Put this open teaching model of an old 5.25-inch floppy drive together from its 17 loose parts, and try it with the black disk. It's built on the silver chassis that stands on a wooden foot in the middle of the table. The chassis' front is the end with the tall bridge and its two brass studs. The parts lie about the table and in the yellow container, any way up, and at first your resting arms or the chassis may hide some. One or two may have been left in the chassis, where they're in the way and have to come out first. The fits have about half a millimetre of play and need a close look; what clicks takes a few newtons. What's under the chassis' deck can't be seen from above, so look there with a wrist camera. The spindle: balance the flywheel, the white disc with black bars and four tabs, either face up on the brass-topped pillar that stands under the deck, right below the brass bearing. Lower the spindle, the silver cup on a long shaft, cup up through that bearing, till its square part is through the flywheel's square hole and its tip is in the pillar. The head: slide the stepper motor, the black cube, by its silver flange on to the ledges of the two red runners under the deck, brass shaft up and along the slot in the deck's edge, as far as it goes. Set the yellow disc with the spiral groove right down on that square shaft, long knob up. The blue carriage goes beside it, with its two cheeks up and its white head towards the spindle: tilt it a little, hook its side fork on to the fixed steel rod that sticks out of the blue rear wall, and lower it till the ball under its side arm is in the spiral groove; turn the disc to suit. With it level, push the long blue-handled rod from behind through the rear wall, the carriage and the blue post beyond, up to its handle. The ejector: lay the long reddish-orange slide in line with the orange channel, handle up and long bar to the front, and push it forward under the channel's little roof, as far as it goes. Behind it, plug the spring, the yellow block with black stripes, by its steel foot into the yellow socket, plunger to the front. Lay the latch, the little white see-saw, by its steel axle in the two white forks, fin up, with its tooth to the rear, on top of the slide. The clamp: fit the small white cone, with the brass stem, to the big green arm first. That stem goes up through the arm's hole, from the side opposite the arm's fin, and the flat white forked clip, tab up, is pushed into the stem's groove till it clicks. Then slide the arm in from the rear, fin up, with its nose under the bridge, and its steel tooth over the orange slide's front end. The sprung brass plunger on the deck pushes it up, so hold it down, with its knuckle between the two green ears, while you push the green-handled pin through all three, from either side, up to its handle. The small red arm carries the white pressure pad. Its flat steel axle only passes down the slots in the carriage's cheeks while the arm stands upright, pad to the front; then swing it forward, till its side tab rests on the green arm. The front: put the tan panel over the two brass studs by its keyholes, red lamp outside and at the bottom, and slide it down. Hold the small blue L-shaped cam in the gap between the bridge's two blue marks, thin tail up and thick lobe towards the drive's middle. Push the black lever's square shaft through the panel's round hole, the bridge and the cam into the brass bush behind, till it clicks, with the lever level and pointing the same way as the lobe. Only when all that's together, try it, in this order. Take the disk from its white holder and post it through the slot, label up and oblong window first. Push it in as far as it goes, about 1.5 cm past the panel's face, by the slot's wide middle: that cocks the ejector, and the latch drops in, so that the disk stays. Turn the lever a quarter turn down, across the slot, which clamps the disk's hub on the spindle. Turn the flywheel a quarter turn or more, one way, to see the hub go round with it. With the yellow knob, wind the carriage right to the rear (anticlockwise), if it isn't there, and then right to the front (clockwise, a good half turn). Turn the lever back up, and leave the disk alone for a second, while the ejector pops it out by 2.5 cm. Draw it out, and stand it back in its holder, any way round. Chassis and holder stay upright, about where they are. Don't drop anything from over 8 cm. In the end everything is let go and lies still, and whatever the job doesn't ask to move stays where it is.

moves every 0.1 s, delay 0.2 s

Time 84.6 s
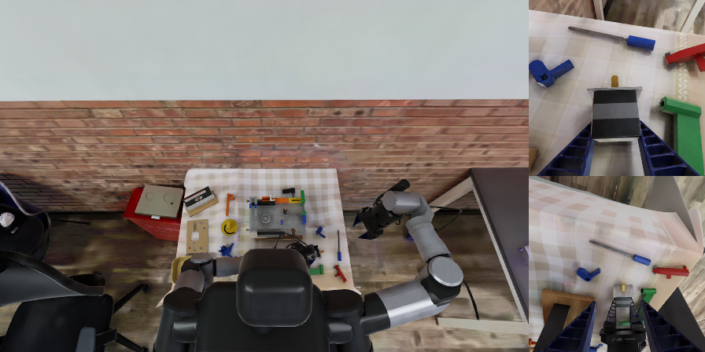C563 R595780326478597493531500405049e616695270 L555818309575562523528502404042e440756281

L499502499
L499502499
L499502499
L499502499
L499502499
L499502499
L499502499
L499502499
L499502499
L499502499
L499496499
L499490499
L500485501
L503485502
L501485503502500498490
L498484502503499498490
L497483502504499497490
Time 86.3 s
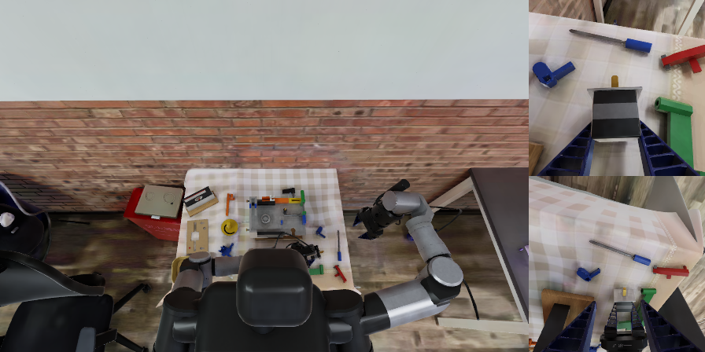C563 R595780326478597493531500405049e616695270 L553814308574563523528502404042e439755282

L497483500504500496490
L496483502504499497490e490499501
L497483501504499497490e490498501
L497482500505501497490
L496483500505501496490
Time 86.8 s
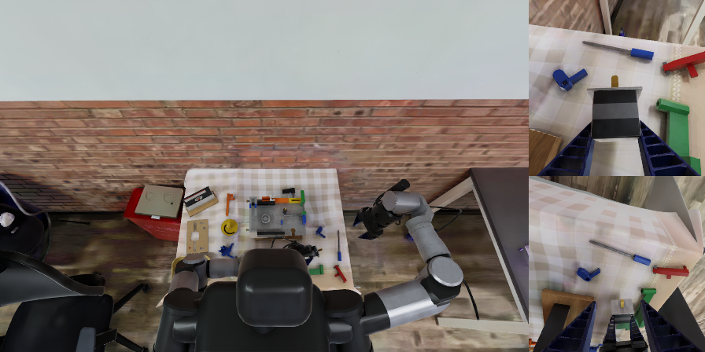C563 R595780326478597493531500405049e616695270 L551807309576559529530508405042e434756280

L495484500504500496490
L496484500504500497490
L496483501505500497490
L496483501505500496490
L496486501503500497490
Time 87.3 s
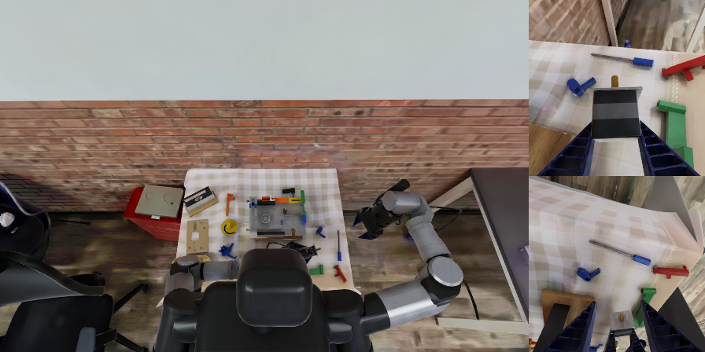C563 R595780326478597493531500405049e616695270 L547800309578553533530515406042e428756278

L496486501504500497490
L495484501505500497490
L495484500505501497490
L495483501505501497490
L494483501505501497490
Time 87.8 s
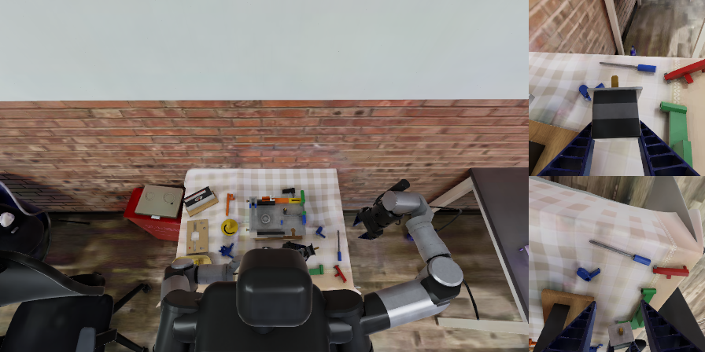C563 R595780326478597493531500405049e616695270 L544794309580548536530521407042e424756276

L495483500505501496490
L495483500505501496490
L497488500504501498490
L497488501504501498490
L494486501505501497490
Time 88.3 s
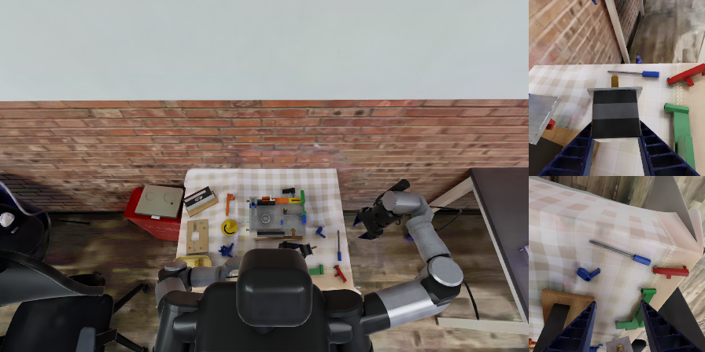C563 R595780326478597493531500405049e616695270 L541789309582542539529527408042e418755273

L493484500506501497490
L493484500505502497490
L494483500505502497490
L493484501506502498490e490498493
L495485499505502497490
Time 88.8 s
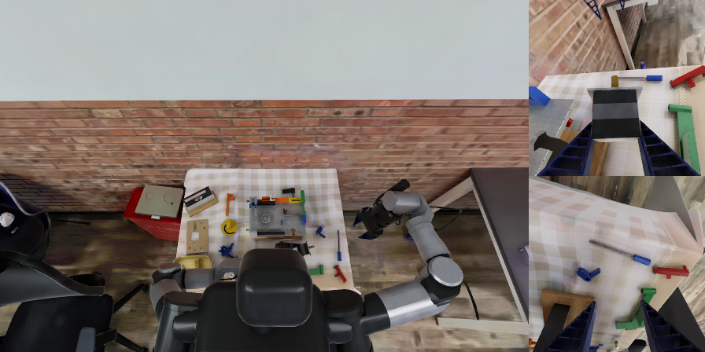C563 R595780326478597493531500405049e616695270 L537783309584537540528534410042e413754271

L493486500505501497490
L493485500506502498490
L493484500506503498490
L492483501506503497490
L492483501506502497490
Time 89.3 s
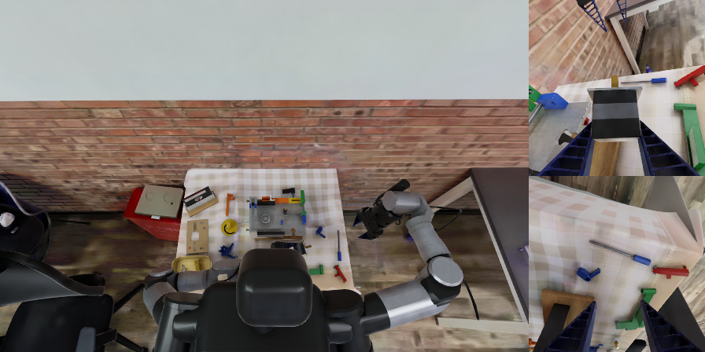C563 R595780326478597493531500405049e616695270 L533777308586531540526541413042e408752269

L492485500506502498490
L495488500504502498490
L495488501504502499490
L493486500506503499490
L492484500507504498490
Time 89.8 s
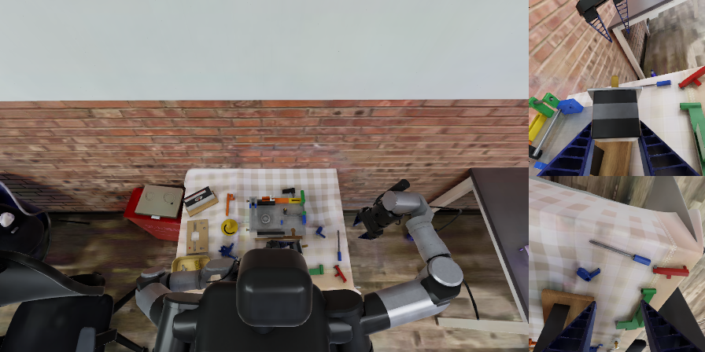C563 R595780326478597493531500405049e616695270 L528772308588526539524547415042e402749268

L491485500507504498490
L491485500506503499490
L492486500506503499490
R495498500500501501510 L493485500506504499490
R490496500499503501510 L491486501506504499490
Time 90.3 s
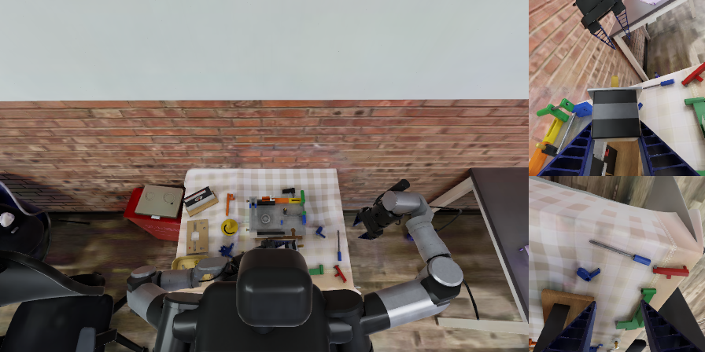C563 R595780326478597493531500405049e616695271 L524767307591521536519556419042e396743268

R487495500498503501506 L491485501507505499490
R486494501499502501500 L491486501507505500490
R486494501499501501500 L491485501507504500490
R489495501499501501500 L493487500505503499490
R488494501499502501500 L495490500504503499490
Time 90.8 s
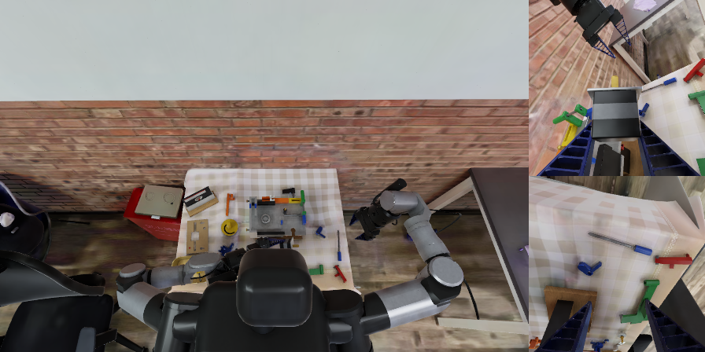C563 R590778325476597492525498403058e616694271 L518762308593519532513564424042e390736269

R485493500498502502500 L494491500504504500490
R484492500498501502500 L494490500505504500490
R485493501498502501500 L494490501505504500490
R484493501499502501500 L494490500505504500490
R484493501499502502500 L494490501505503501490
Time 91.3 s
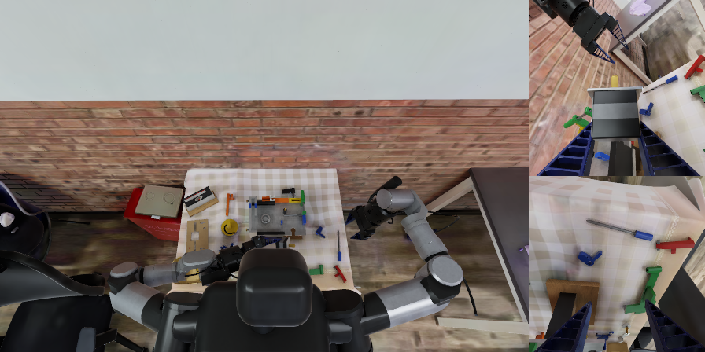C563 R584775325474596489520494402058e616694272 L514758308594518528508569428042e386730269

R485493501498502502500 L495490500504503501490
R486493501498502501500 L495490500504504500490
R485493500499502501500 L495491500504504500490
R485492500499502501500 L494492502504503501490
R486492501499502501500 L494492502504503501490
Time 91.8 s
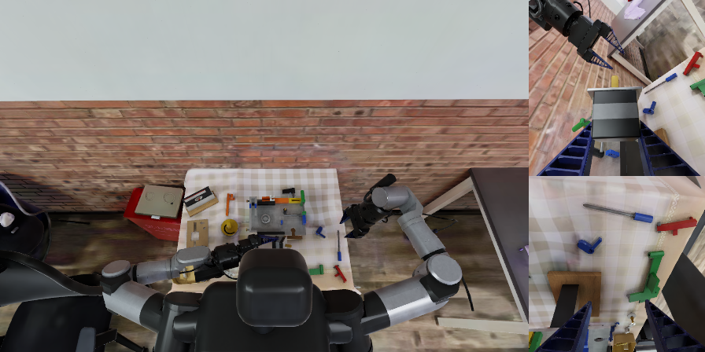C563 R577772325471595487515491401058e615694273 L511755308595518524503573432042e383724270

R485491501498502501500 L495491501504504501490
R484492500498502501500 L495491500504504501490
R485492500499502502500 L494492501504504501490
R485492500499502502500 L494493501504504501490
R486492501498502501500 L494493502504503501490
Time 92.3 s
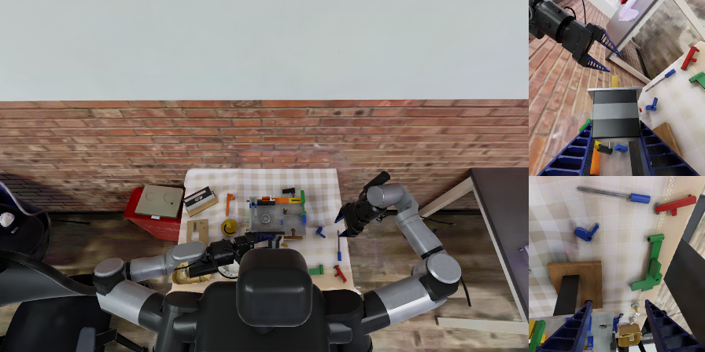C563 R571768325469594486509488401058e614693275 L507753308596520519497577436042e381718270

R490495501 L497494501502502500490
R490495500500501501500 L497494501502502501490
R488494500499502501500 L495494502503503502490
R486492500499502501500 L495493501504504502490
R485492500498502501500 L494494501504504502490
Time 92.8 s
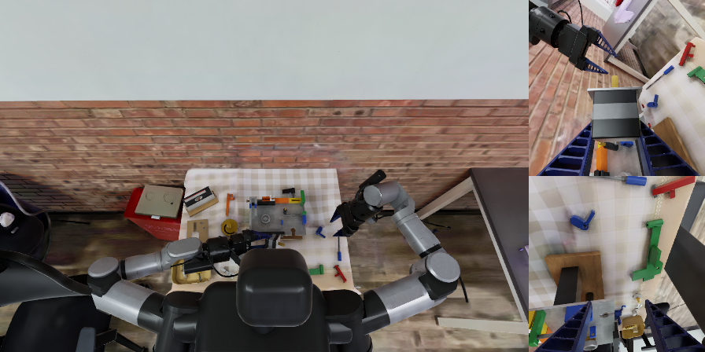C563 R566765325467593485504485401058e614693276 L504751309596522517492580440042e379713271

R485492500498502501500 L494494501503504502490
R485492500499502502500 L494494502503504502490
R486492500499501501500 L494494502503504502490
R486492501498502501500 L494495502503503502490
R490495500 L497496501502502501490
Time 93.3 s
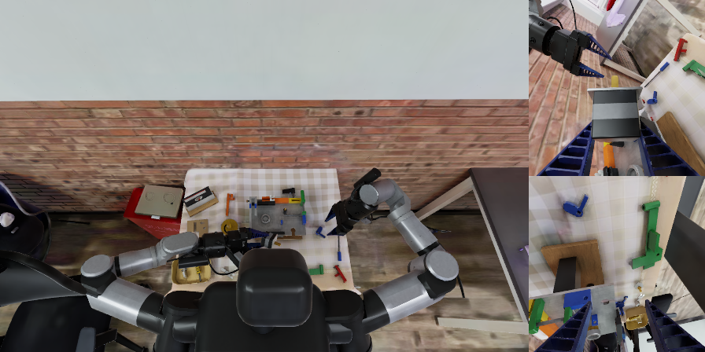C563 R559761325465592483499482402058e613693277 L501749310596525512485582445042e378707271

R491495499499501501500 L497496501502502501490
R488493499499502501500 L496495502503503502490
R485492500499502501500 L495495503504504503490
R485492501499502501500e497505506 L494495502503504503490
R485492500499501501500e497506506 L494496502503503503490
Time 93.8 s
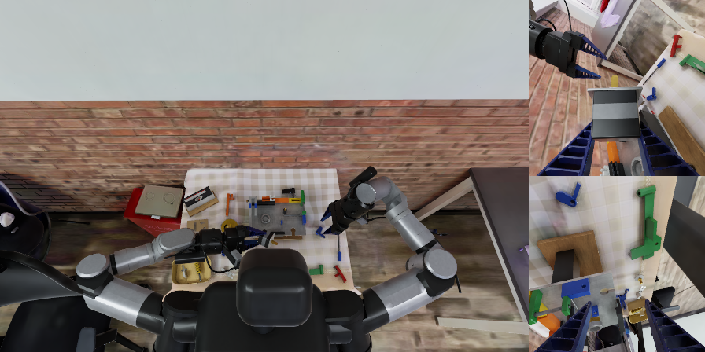C563 R554759324463591482494479402058e612694279 L498747312596528509480584449042e378702272

R486493499498502501500 L494496502503503503490
R486493499498502501500 L494495502503504502490
R485492500499502502500 L494495503503504502490
R491495499 L497496502502502502490
R491495500499500501500 L497497502502502502490
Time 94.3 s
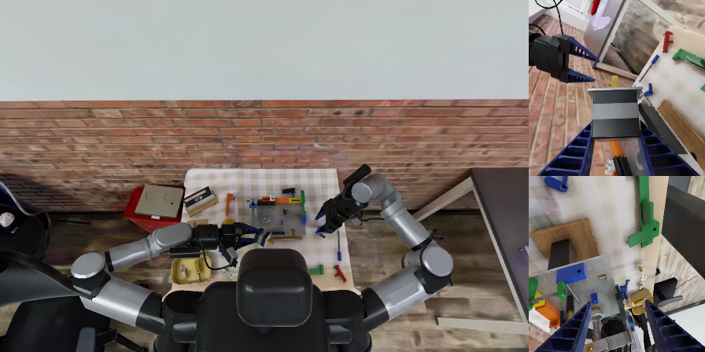C563 R547755324460590481489475404058e611695281 L495746313594533505473584453042e378697272

R487493500498502501500 L496497502503503503490
R485492500498503501500 L495496504503503503490
R486493500499502501500 L495496503503503503490
R485493499499501501500 L494496504502503504490
R485493499498502501500 L494496504502503504490
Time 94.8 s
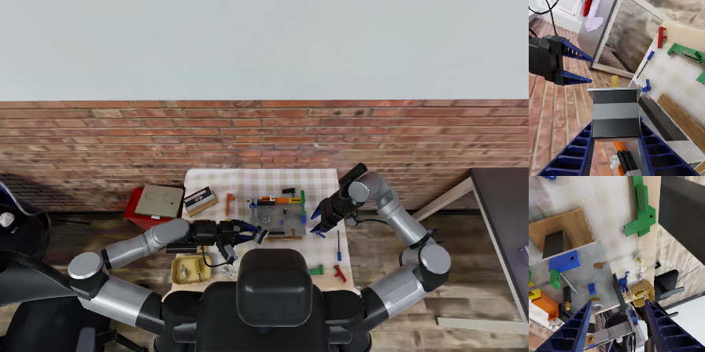C563 R542752324458589481485472405058e610695283 L492745314593537503468584457042e378693272

R485493499498502501500 L495496504503503503490
R486493500499502501500 L495496503503503503490
R485493499499502502500 L494496504503503504490
R485493499498502502500 L494497505502503504490
R485493499498502501500 L495497505502503504490
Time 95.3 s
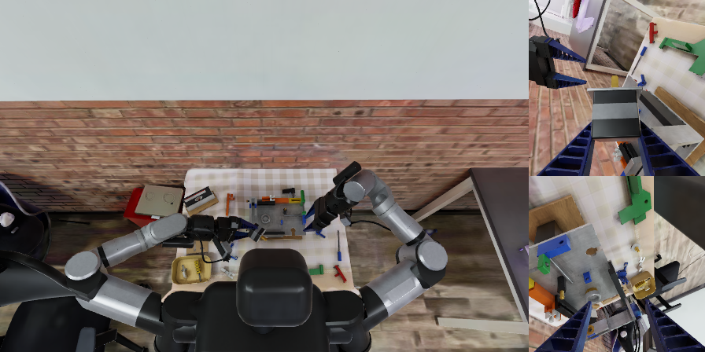C563 R535749324455587480480468407058e608695286 L489743316590543500460583462042e378690273

R485493500499503501500 L495497505502503504490
R485493499499502501500 L495496504503503503490
R485494499498502501500 L495497504503503503490
R485494499498502501500 L495497505502503504490
R485493499498502501500 L495496505502502504490
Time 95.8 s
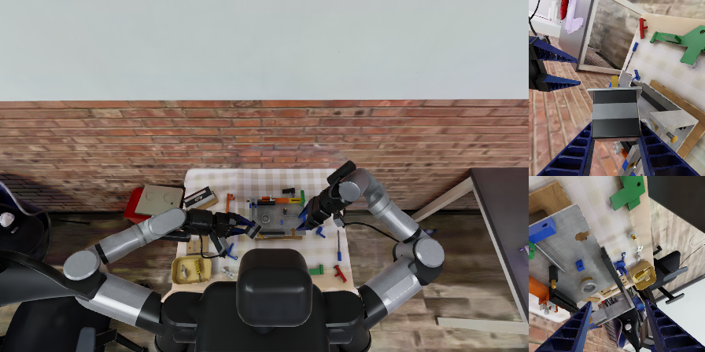C563 R528745324453586479475465410058e606695288 L486743319587549498453582466042e379688274

R491495499 L498497502502502502490
R491496499500501501500
R487496499499502501500
R485495499498502501500
R485495499498502501500
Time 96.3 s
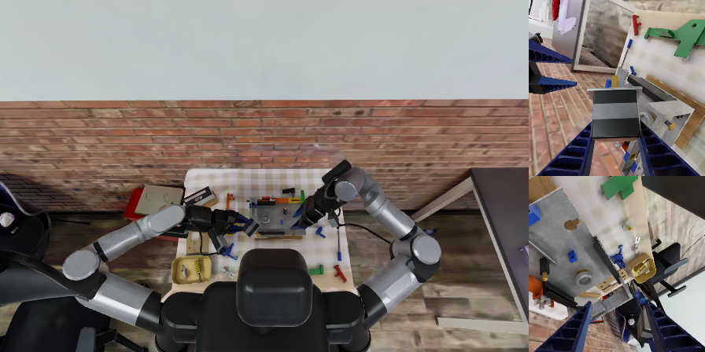C563 R522743324450584479471462412058e604695290 L484742320585552497450580468042e380687274

R485494499499502501500
R485494499499502501500
R485494499498502501500
R485495499498503501500
R490497499
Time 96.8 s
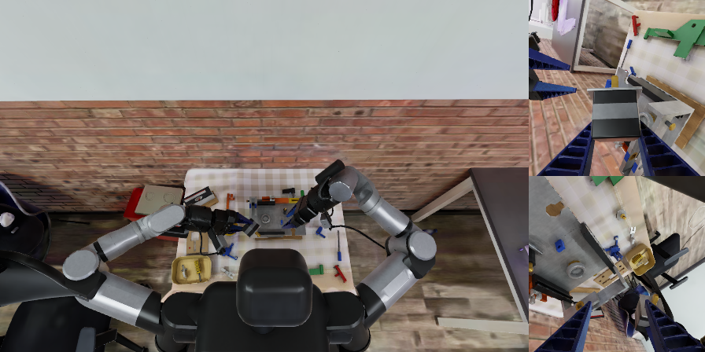C563 R515740324448583479467458416058e602695293 L485742320585552497449581469042e380687275

R490497498499501501500
R487497499498502501500
R485496499499502501500
R485496499499502501500
R484496498498502501500e493506507
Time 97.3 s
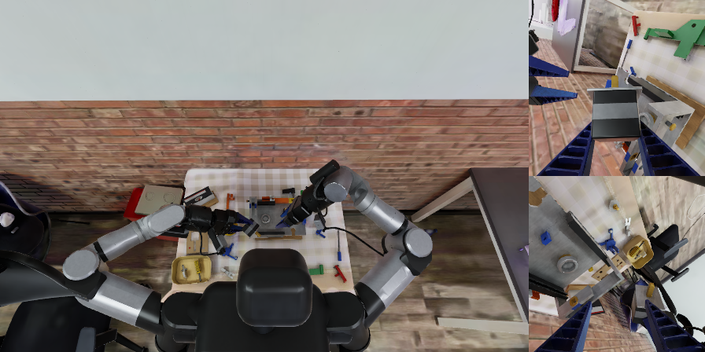C563 R509739324445581479463454419058e600696295 L485742320585552497449581469042e380687275

R484496499498503501500e493506507
R485496498498502502500
R486496499499502502500
R490497499
R491499498499501500500
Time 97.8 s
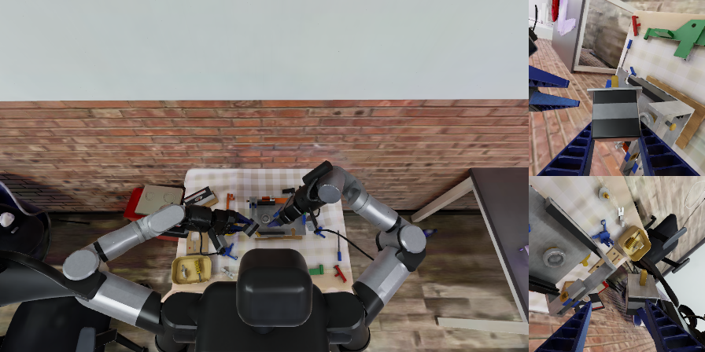C563 R502737324442579479460450423058e597697298 L485742320585552497449581469042e380687275

R489499498499502500500
R489499499499501501500
R490499499499501501500
R490499500
R491498499499501501500
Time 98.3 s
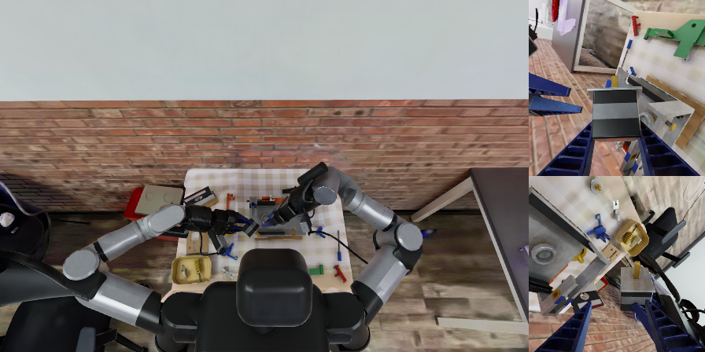C563 R498736323441578480457448426058e595697299 L485742320585552497449581469042e380687275

R492499498
R493499499499501500500
R493499499
R493499499500501501500
R494499499
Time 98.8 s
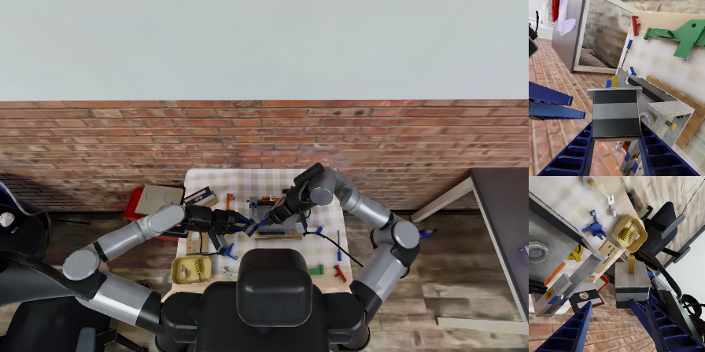C563 R494736323440577480456446428058e594698301 L485742320585552497449581469042e380687275

R495500498
R494500498499500500500
R493499499
R494499500500501500500
R494499500500502501500
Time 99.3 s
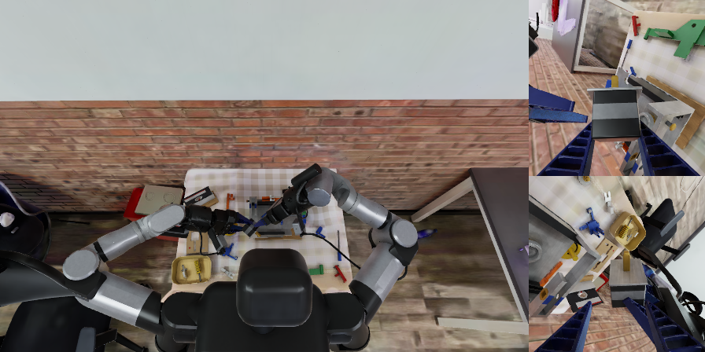C563 R491736323439576479455445430058e593698301 L485742320585552497449581469042e380687275

R494499498
R495500499499500500500
R496500499
R498499499
hold
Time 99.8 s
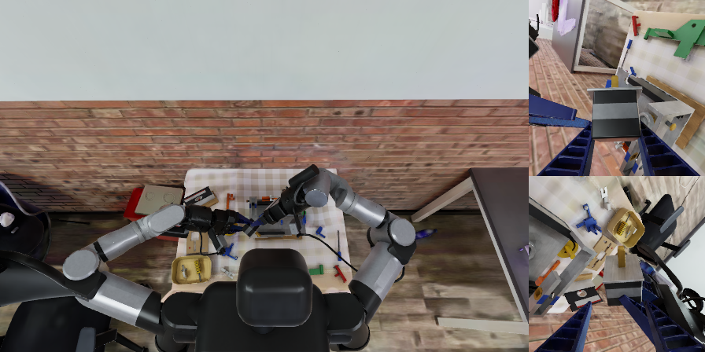C563 R489736323438576480454444431058e591698302 L485742320585552497449581469042e380687275

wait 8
R496503499
R493505498501500501500
R493506498
R496505499501499500500
R496504499
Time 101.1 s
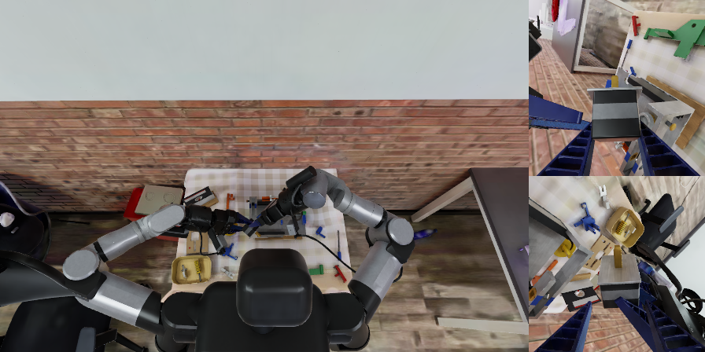C563 R487737322437576481454445430058e591698303 L485742320585552497449581469042e380687275

R496504500501500501500
R495504500
R496505499501500500500
R496504499
R498502499
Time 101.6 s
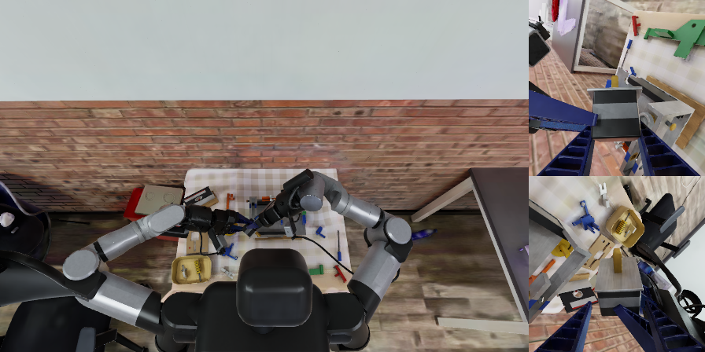C563 R485739322437576481455445429058e590700303 L485742320585552497449581469042e380687275

R498502500
R497503500
R496504500
R498502500
R498502500
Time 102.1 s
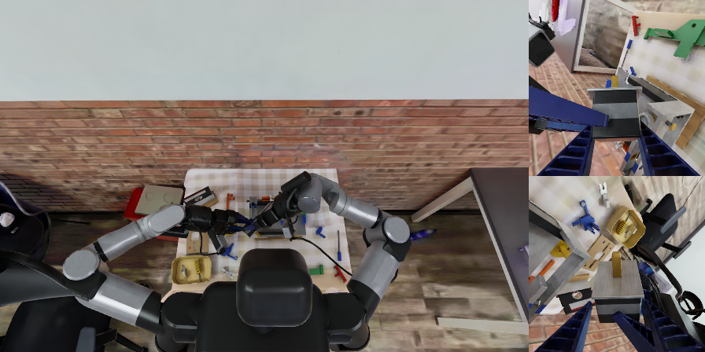C563 R483740321438576481455446429058e589700304 L485742320585552497449581469042e380687275

R498503500
R497504500
R498503500
R498503500
R498503500
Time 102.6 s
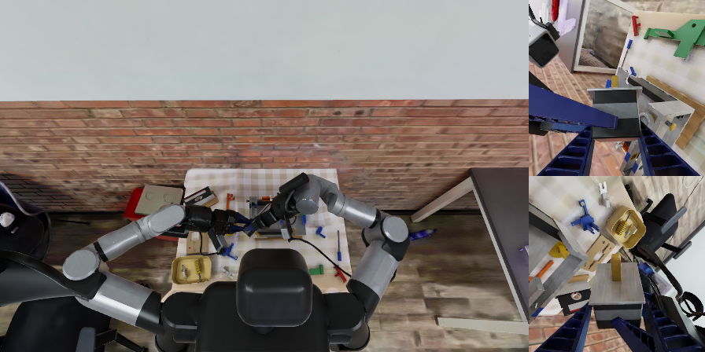C563 R482741321438576481455446429058e588701304 L485742320585552497449581469042e380687275

R498503500
R498503500
R499503500500500501471
R500502500500500501471
R500501501500500500483
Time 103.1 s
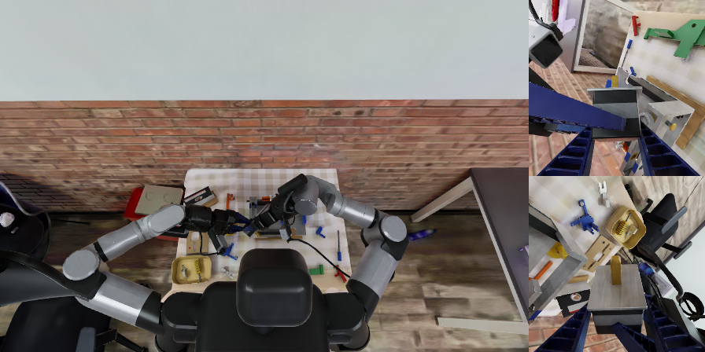C563 R481743320437576481456446429047e588701304 L485742320585552497449581469042e380687275

R500500501500500500488
R500500501500500500488
R500500501500500500488
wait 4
L500500500500500500514
L500500500500500500509
L500500500500500500505
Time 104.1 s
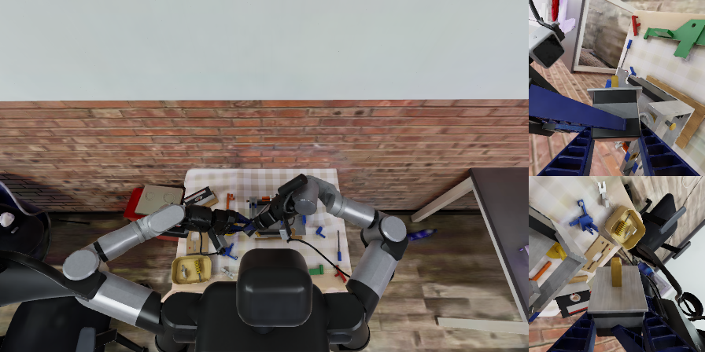C563 R481743321437576481456446429042e588702304 L485742320585552497449581469045e380687275

hold
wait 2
L497498500
L493496501
L485493502
L479490502
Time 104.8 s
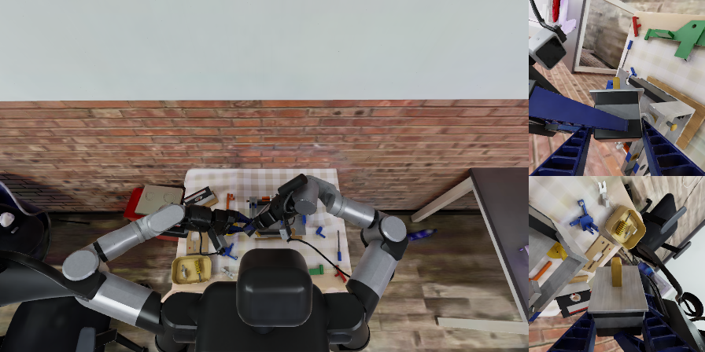C563 R481743321437576481456446429042e588702304 L484740320585552496450581470051e379686273

L477488503
L477488503
L485494502
L494500502
L498501500
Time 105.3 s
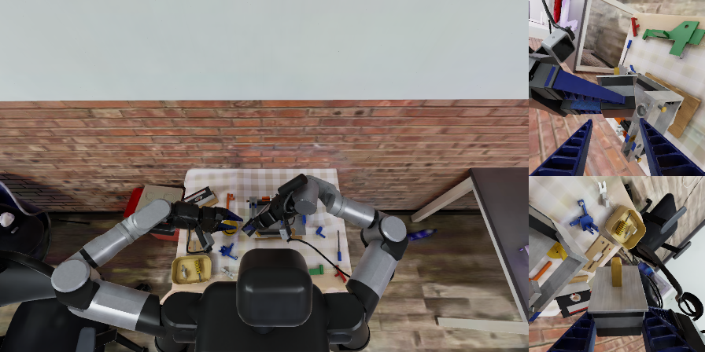C563 R481743321437576481456446429042e588702304 L474735321585552497450581470051e378682268

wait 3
L496504496498498499500
L493507493496497498500
L492509490495497497500
L494506493497497498500
L495507493496497498500
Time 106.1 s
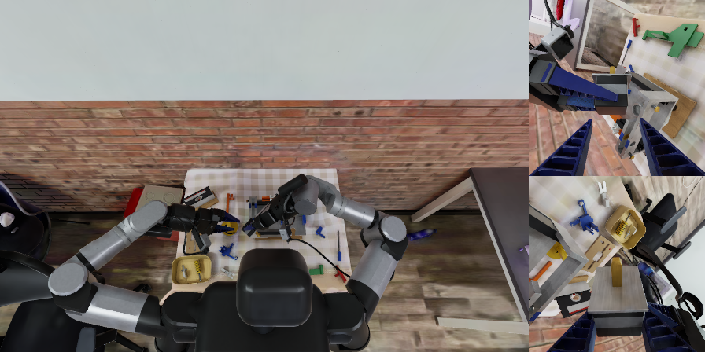C563 R481743321437576481456446429042e588702304 L472737318587549497453581465051e377681265

L495509491495496497500
L494511490494496497500
L494511489494496496500
L496508492495497497500
L498510493494496497500
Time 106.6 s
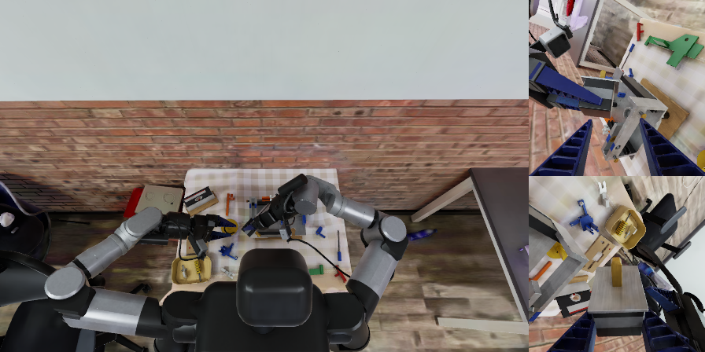C563 R481743321437576481456446429042e588702304 L469740314590543500461581456051e376680261

L500511492494495496500
L499514490493495496500
L499511492493496496500
L502511494493495496500
L505512494493495495500
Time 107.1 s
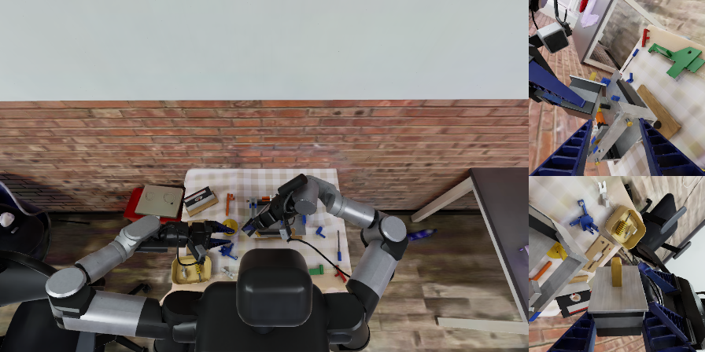C563 R481743321437576481456446429042e588702304 L469745311593537503470578445051e375682260

L506513492492495495500
L505511494494496496500
L507510495494496496500
L509511496493495495500
L509512495493496495500
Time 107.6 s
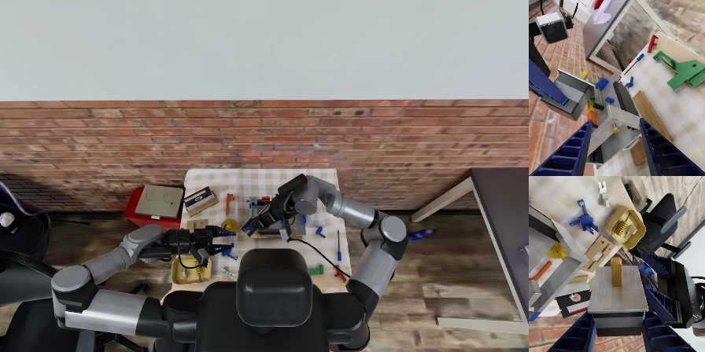C563 R481743321437576481456446429042e588702304 L471751309595530508482573434051e375686261

L509511496494496496500
L509511498494495496500
L511510497493496495500
L511510497493496496500
L510511498494495496500
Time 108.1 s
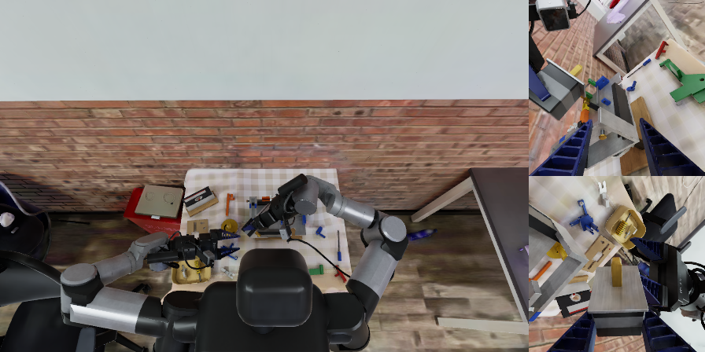C563 R481743321437576481456446429042e588702304 L476756308597522513495566425051e374693262

L507508497496497497500
R501497500498501500490 L508507498496498497500
R503494500496502500490 L510508500495496496500
R504493502496503500490 L511510499494496496500
R504493502497503500490 L511510498494496496500
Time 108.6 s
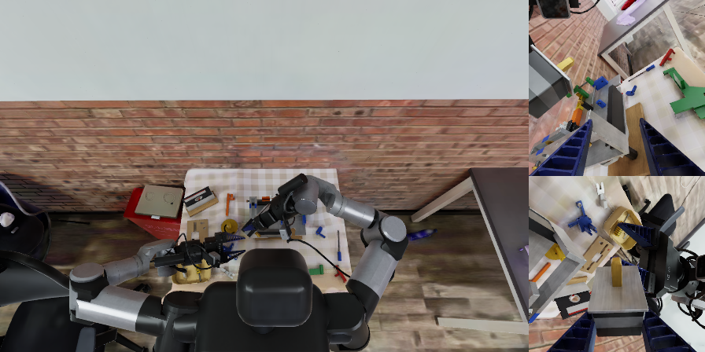C563 R482742320437575479455443431042e588701304 L481760308597517518504559420051e375701263

R504495502497502500490 L509508499496496497500
R506494501495503500490 L509508499496497497500
R507492500494504500490 L510509499495496496500
R508491500493504500490 L510510500494496496500
R508491500493505500490 L510510499494496496500
